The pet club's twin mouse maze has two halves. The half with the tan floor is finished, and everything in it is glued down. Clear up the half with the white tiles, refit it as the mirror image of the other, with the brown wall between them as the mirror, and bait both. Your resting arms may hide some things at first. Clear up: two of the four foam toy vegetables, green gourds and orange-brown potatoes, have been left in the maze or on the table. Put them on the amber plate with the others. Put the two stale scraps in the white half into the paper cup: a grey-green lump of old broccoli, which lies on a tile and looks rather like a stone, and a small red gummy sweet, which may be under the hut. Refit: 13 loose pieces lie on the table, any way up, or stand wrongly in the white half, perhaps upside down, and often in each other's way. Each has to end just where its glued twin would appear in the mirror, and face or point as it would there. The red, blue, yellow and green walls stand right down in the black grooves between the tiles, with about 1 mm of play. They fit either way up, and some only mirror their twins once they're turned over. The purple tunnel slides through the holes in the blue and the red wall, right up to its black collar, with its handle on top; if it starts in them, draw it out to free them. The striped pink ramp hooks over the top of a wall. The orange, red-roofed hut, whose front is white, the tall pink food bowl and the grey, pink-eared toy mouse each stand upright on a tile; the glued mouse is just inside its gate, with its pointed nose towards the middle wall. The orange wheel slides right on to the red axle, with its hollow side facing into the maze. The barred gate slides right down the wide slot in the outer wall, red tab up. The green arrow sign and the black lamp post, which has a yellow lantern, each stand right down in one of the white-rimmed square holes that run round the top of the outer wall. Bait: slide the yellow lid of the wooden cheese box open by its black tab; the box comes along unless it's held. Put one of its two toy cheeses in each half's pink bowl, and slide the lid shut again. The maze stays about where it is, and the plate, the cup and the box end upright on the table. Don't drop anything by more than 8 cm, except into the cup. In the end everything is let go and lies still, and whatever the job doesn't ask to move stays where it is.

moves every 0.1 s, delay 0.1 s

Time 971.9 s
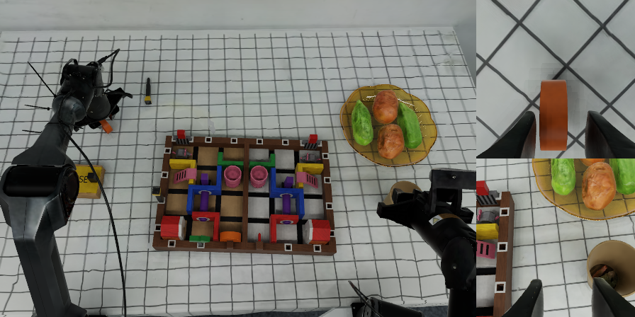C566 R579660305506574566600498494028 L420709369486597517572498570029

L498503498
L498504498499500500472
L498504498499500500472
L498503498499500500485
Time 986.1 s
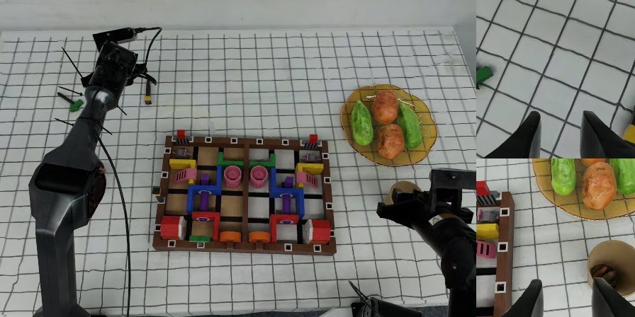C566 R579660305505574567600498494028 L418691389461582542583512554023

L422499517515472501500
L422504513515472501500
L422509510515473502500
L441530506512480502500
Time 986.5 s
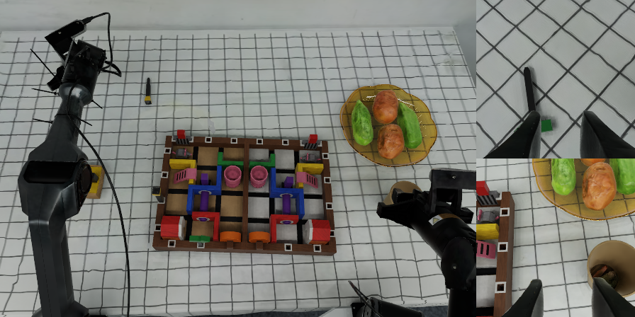C566 R579660305505574567600498494028 L395693391448576539564505577023

L462549505509488502500
L484552504505495502500
L498549503503500501500
L502528503
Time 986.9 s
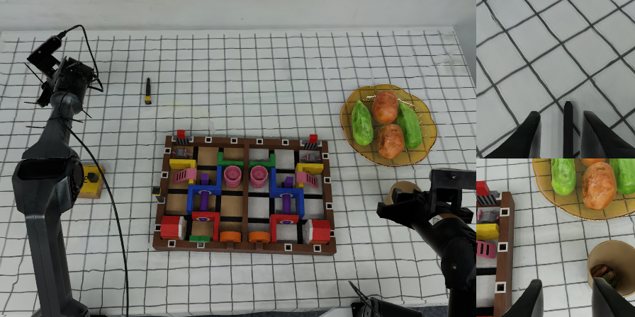C566 R579660305505574567600498494028 L385708391442573536554501584023

L503511503502502501500
L503500504
L502499503
L503499503
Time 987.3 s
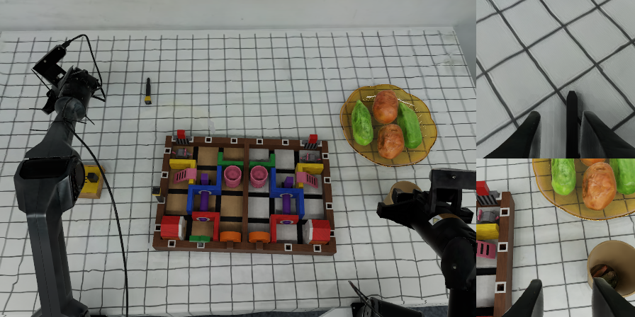C566 R579660305505574567600498494028 L385711391443573537554500584023

L503499503
L503499502
L503500502
hold
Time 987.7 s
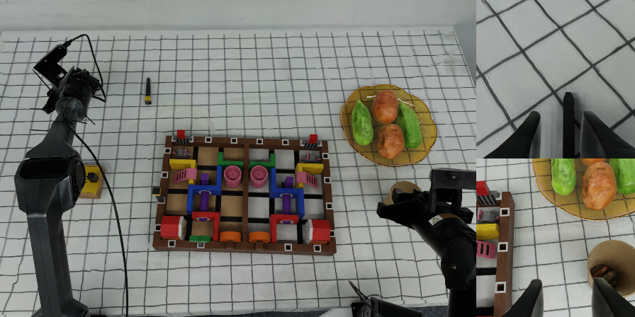C566 R579660305505574567600498494028 L385711391442572538555500583023

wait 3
L500499503501501499500
L501499505
L496505508
L491512510
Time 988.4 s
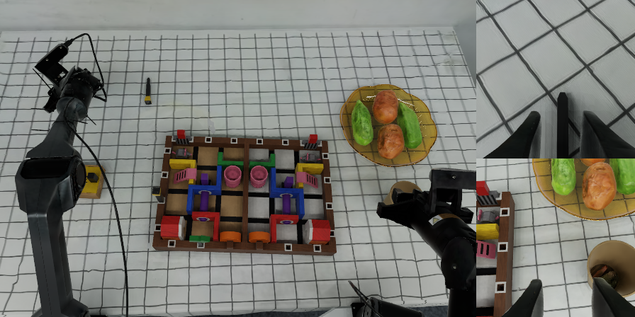C566 R579660305505574567600498494028 L386711393443571540556499583023

L489518509
L486520508
L488513504
L492507502
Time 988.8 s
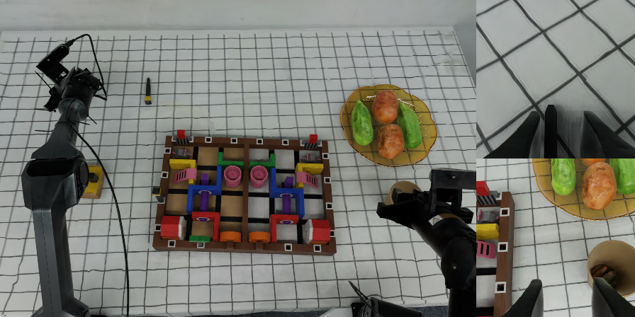C566 R579660305505574567600498494028 L383716396443572540557499582023

L496503500
L498501500
L498502499500500499478
L498502499500500499478
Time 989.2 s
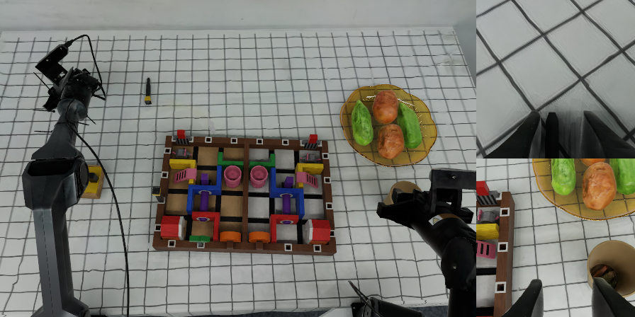C566 R579660305505574567600498494028 L383716396443572540557499582010

L498502498500500499491
L498502498500499499494
L498502498500499499494
L499502498500499500494
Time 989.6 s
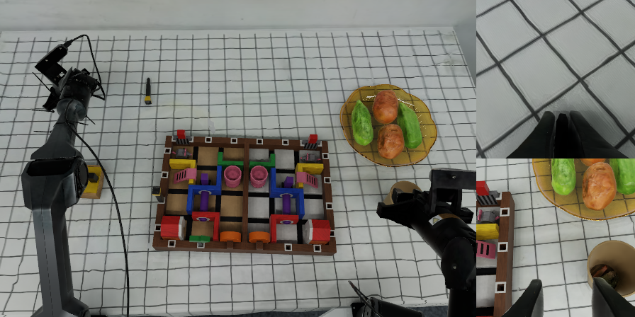C566 R579660305505574567600498494028 L382716397443572541557498582007

L499502498
L499502498
L499502498
L499501498
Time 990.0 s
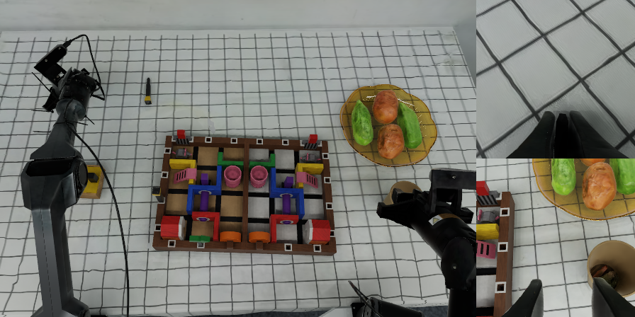C566 R579660305505574567600498494028 L382716396444572541557497582007

hold
hold
hold
R491492509502501508500 L500487499
R482483518504503516500 L501474499
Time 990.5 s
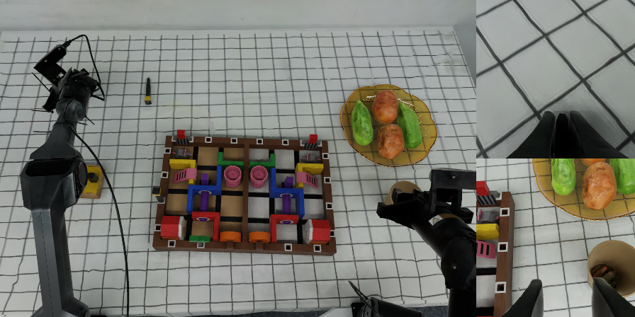C566 R579660305505574567600499494028 L382716396443572541556498583007

R468470529506505527500 L520460503503501495494
R460461537506506534500 L540446509509502490494
R454457539505507538500 L559438512514503485494
R452456538503507540500 L572437513516505483494
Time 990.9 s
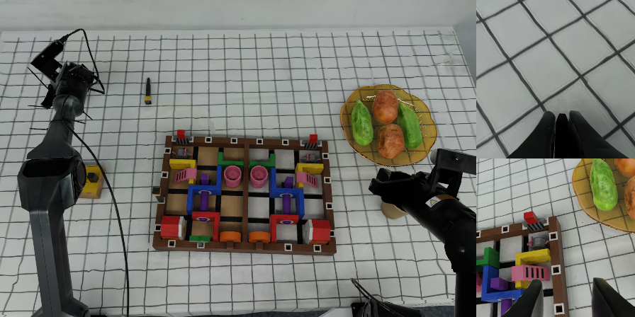C566 R567650314484569571594532489028 L389706396448574542555492583007

R451456535500507540500 L577442508515505482494
R450456533497506540500 L576446504514505481494
R448457530495505540500 L575447500513505480494
R448458528493504540500 L574446497513505480494
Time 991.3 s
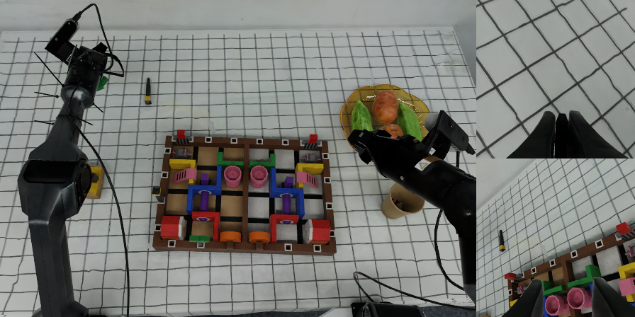C566 R548635325458558570566572480028 L414689397466577554554469578007

R447460525490503539500 L574444493513505479494
R447461523488502539500 L574444490512505479494
R446462519485501538500 L573443486512505478494
R446461516484500537500 L572443483511506478494
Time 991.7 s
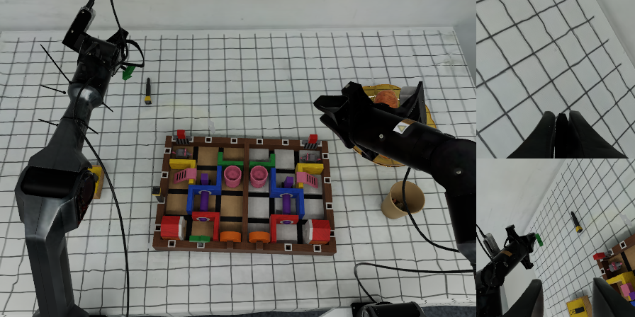C566 R532625331439548564535588468028 L433677395481576562549453573007

R446463513482499536500 L570443478510506478494
R447465511480498535500 L569442475510507478494
R456472508482498528500 L567441471509507477494
R465477506485498522500 L566441468508507477494
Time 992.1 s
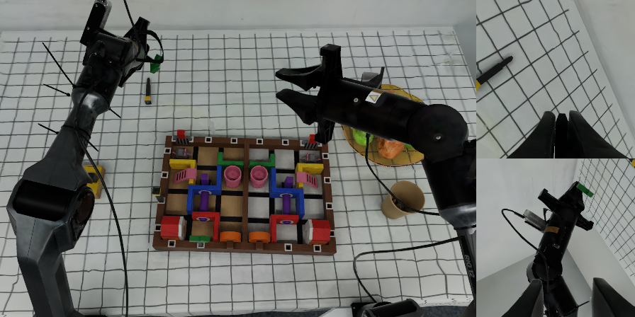C566 R514614334422534553501585447028 L456660386503573568539436566007

R480486504492499513500 L564441464507507477494
R491492503496499507500 L562442461507508477494
R497496503 L558442457506508477494
R499497503 L556442454505508476494
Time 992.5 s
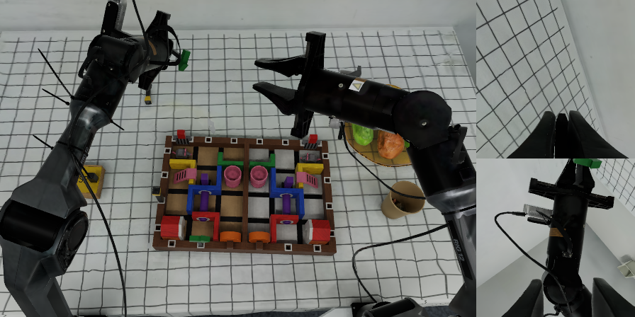C566 R510612334419531550495581442028 L473647376521568570529427562007

R500498503 L553441451504509476494
R500499503 L551441448503509476494
R500499503 L547442445502509476494
L543443443502509476494
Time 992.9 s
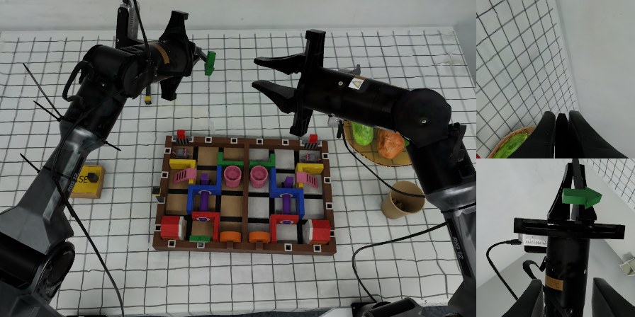C566 R510611335419530550494581442028 L490630358544559568514421560007

L534451451502508480494
L526458460502507483494
L516470475502505489494
L510479487502503493494
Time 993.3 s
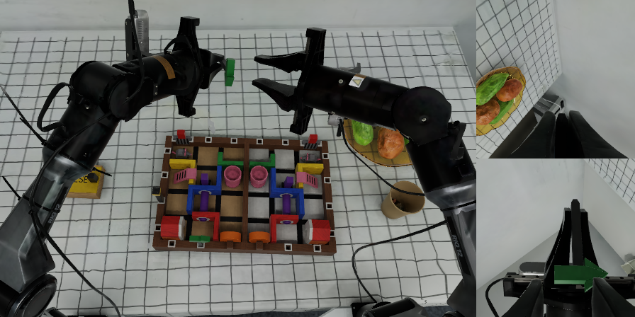C566 R510611335419530550494581442028 L497621347555553565506420560007

L506484494503502495494
L505486495503501496494
L505486496503501496495
L505485496504501496494
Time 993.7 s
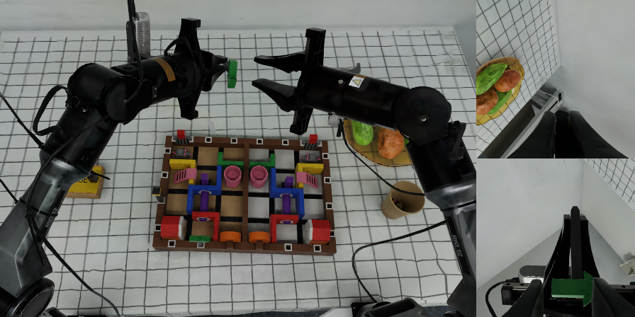C566 R510611335419530550494581442028 L498621347556552564505420560007

L504486497504501497494
L502489498503501498494
L501493499
L500496499
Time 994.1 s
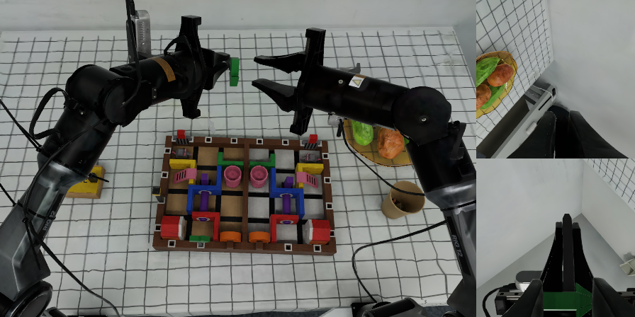C566 R510611335419530550494581442028 L499618346558549565503419558007

hold
hold
hold
hold
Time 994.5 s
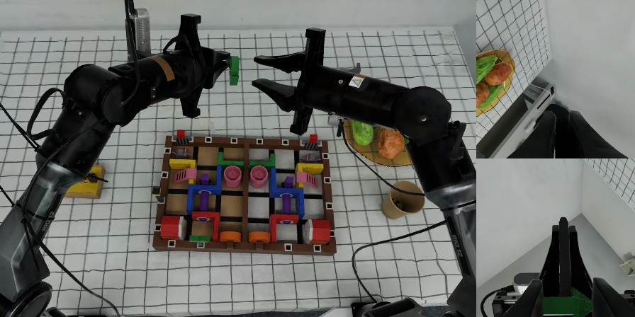C566 R510611335419530550494581442028 L499618346558549565504418558007

R491503506
R481505512
R475507517
R475508519
R485506514
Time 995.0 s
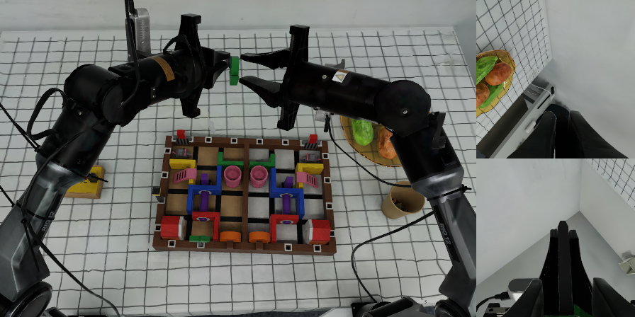C566 R503614339418530548495581441028 L499618346558549565504418558007

R493502508
R498499503
R500498502
R501499502501502500472
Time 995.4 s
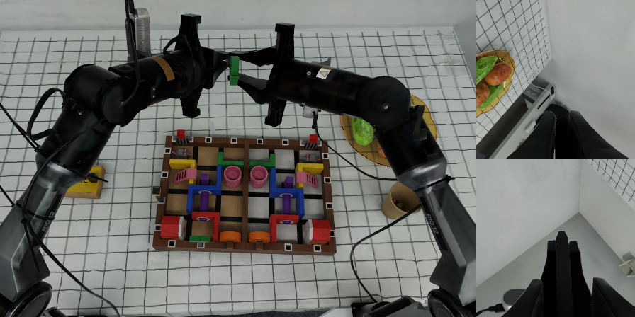C566 R501614340418530549495581441021 L499618346558549565504418558007

R501499502501502499472
R501499502501502499485
R500499501500501500494
R500499501500501500494
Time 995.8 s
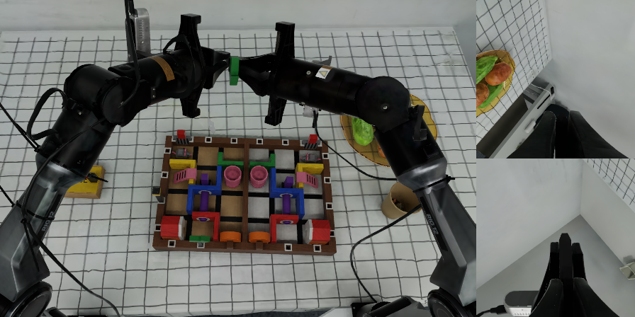C566 R501614341419531550495581442007 L499618346558549565504418558007

R501500501500501500494
hold
hold
hold
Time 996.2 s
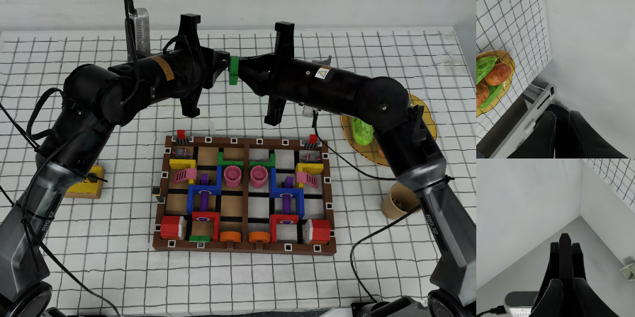C566 R501614341419531550495581442007 L499618346558549565504418558007

hold
L501500500500500500514
L501500500500500500512
L501501500500500500509
hold
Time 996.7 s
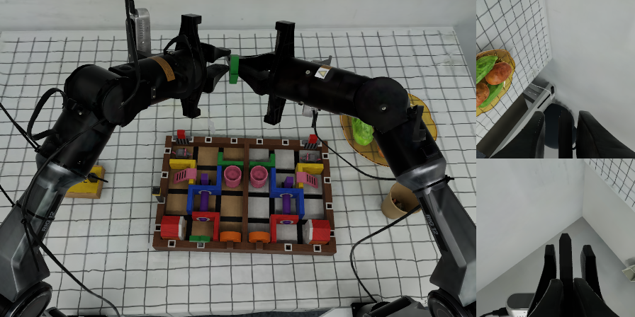C566 R501614341419530551494581442007 L499618346558549565504418558018

R499501498
R499501498
L493496495
L487491488
L488493490
L492498494
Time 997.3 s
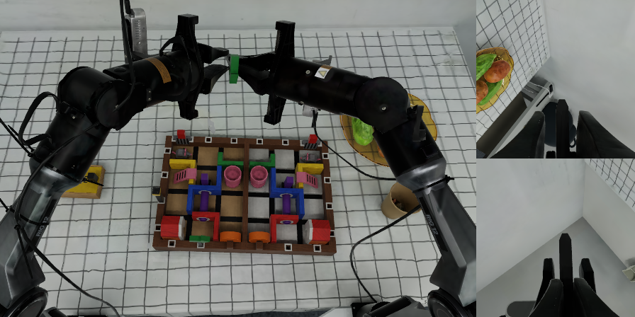C566 R501614341419530551494581442007 L497614343559547566503417556018

L496504499
L498507500
L498506501
L498504500
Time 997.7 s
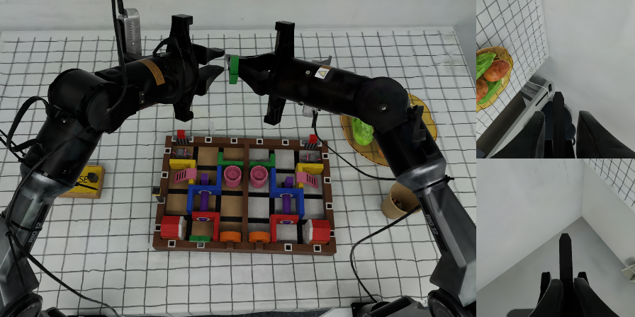C566 R501614341419531550495581442007 L496615342558548566504418557018

L499502500
hold
hold
hold
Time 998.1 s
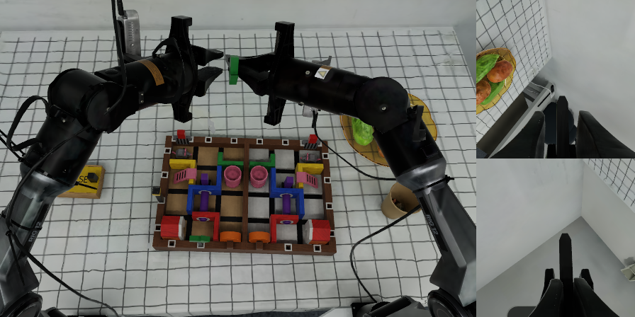C566 R501614341419531550495581442007 L496615342558548565504418557018

R495511493503496494494 L485503498503501507500
R490523486506492487494 L470506497507501513500
R485538477510486478494 L450512492512503522500
R483546470513482473494 L438515488515504529500
R485549465515479471494 L432519483516505534500
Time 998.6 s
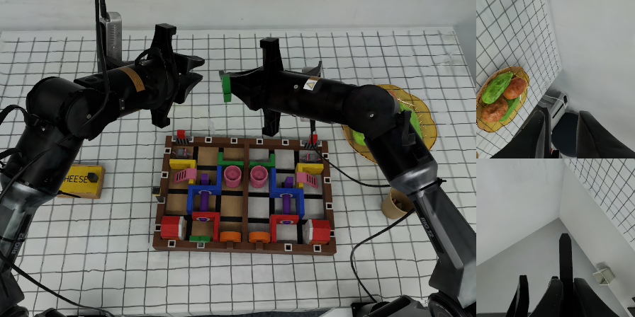C566 R496625335420542543518585450007 L483619339551553568521416550018

R488550464515477470494 L430521480515506536500
R492548464516476471494 L432525476513507537500
R495547464516476472494 L433528473511507537500
R499545465517475473494 L437531469509508537500
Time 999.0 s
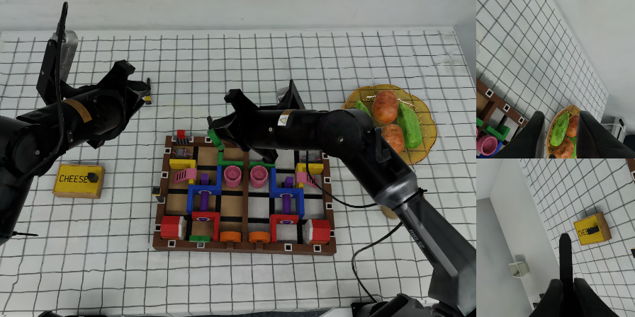C566 R493643320427563529559578478007 L458628329532561573559427534018

R501544465516474474494 L439533467507509538500
R505542466516473474494 L443536464505510538500
R507540467516472475494 L445538462503511537500
R510538469516471476494 L448540460500511536500
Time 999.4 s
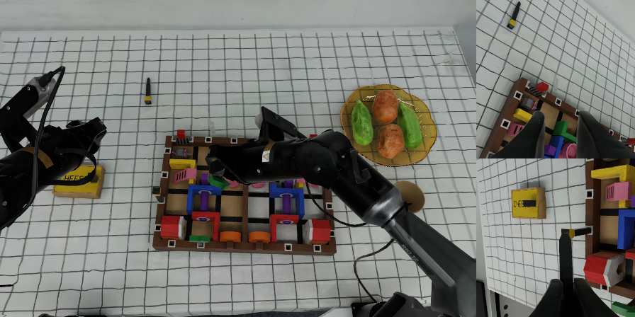C566 R493655310438576520578562507007 L442639317517566573584451524018

R512537470516470476494 L452542459499512536500
R515535471516470477494 L457544458497512535500
R516533473515470477494 L460546459495512534500
R519531475515469478494 L472542471496508524500
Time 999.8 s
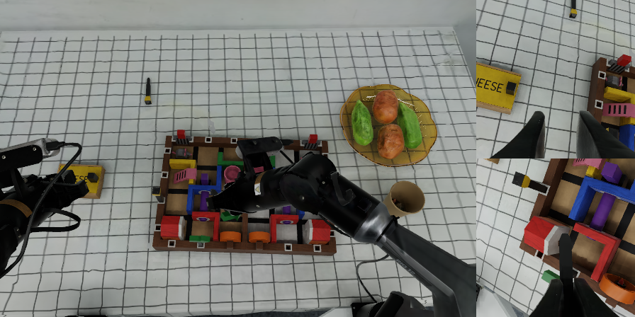C566 R497667299452587514581537544007 L428653303501572569598486513018

R520529477515469478494 L483538484497505514500
R521527479514468479494 L492522495500502506500
R522526481514468479494 L495508502502500503500
R523524483513468479494 L498499504
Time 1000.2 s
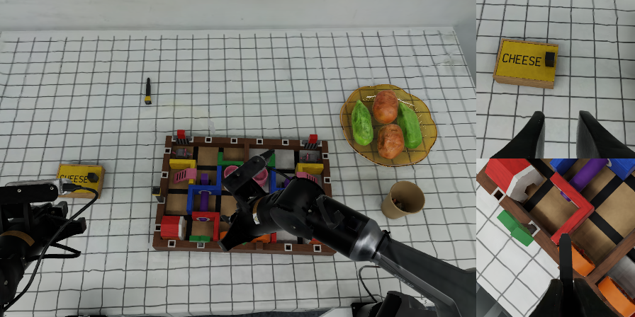C566 R504677291468594514565511575007 L424663297496574567600499507018

R524522484513468480494 L499497504
R524520487513468480494 L499497503
R524518489513467480494 L499497503
R524516491513467480494 L499498502
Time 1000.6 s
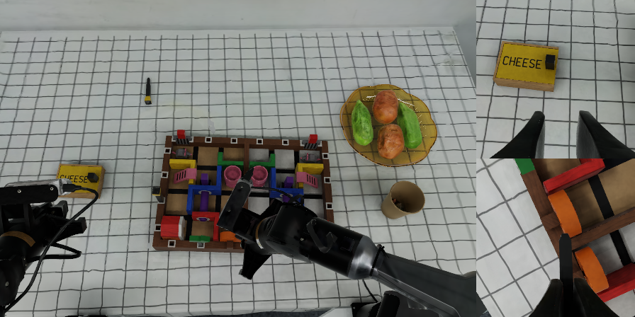C566 R512685285485597519528486595007 L424662298495573568600498508018

R525515493512467480494 L499498502
R524513495512467480494
R524511497512467480494
R522509499512467480494
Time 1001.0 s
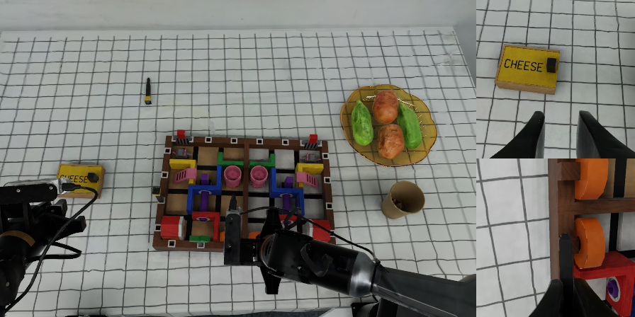C566 R519689283496596526491473596007 L423662298495573568600499509018

R522508501512467479494
R521506502512467479494
R520504503512468479494
R518502505512468479494
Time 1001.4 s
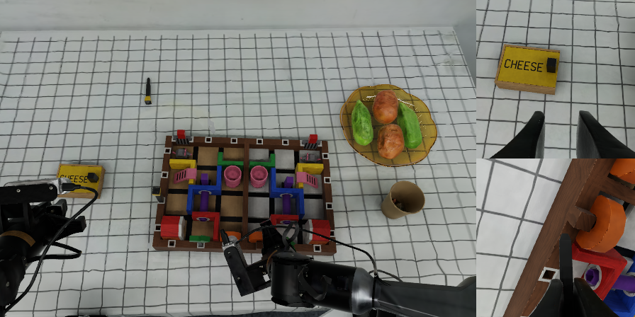C566 R526691283505592540446469578007 L423662298495573568600499509018

R517501506512468479494
R515500507513468479494
R514499508513468479494
R511497509513468479494
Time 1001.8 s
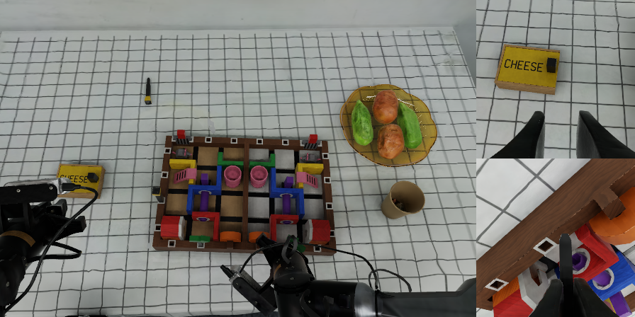C566 R530692284507585552418475552007 L423662298495573568600499509018

R510496509513468479494
R507495509514469479494
R506495509514470479494
R504505508511477484494
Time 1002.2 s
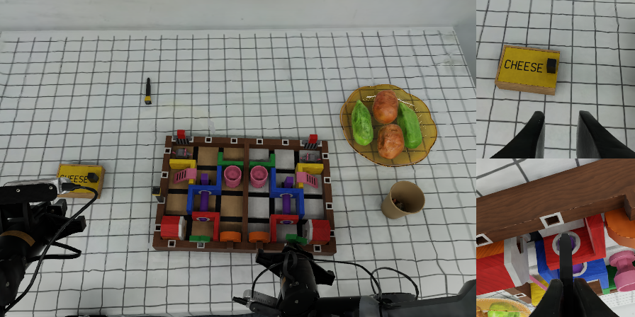C566 R532691287503575566401493513007 L423662298495573568600499509018

R503515506508484488494
R502514504505492494494
R499510502502496498494
R498504501
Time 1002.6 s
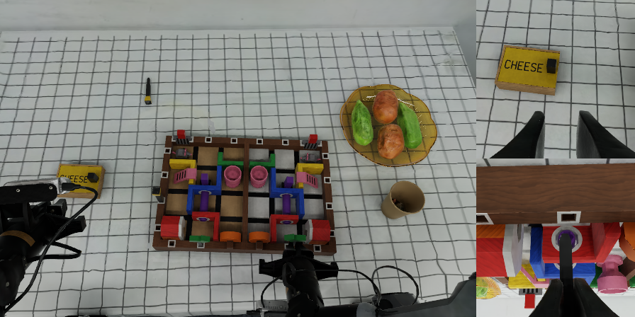C566 R533694288502571570400500502007 L423662298495573568600499509018

R499502501
R499502501
R500502501
R500502501
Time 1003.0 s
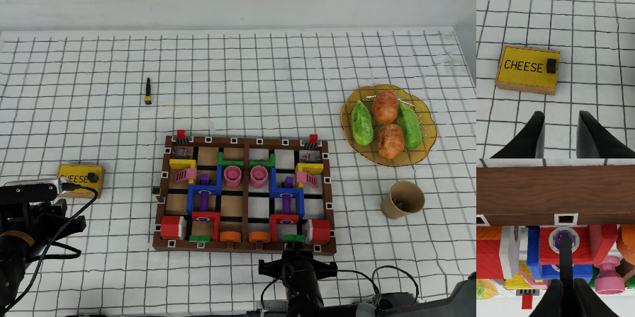C566 R533694288501571570400500502007 L423662298495573568600499509018

hold
hold
hold
hold
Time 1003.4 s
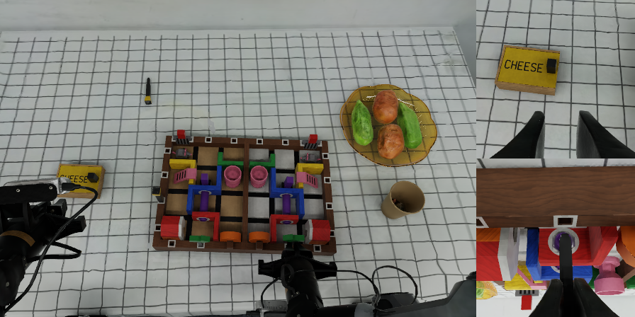C566 R533694288501571570400500502007 L423662298495573568600499509018

R500500499
R499500499
R499503499
R500506500
R500508500
R499509500
R499509499
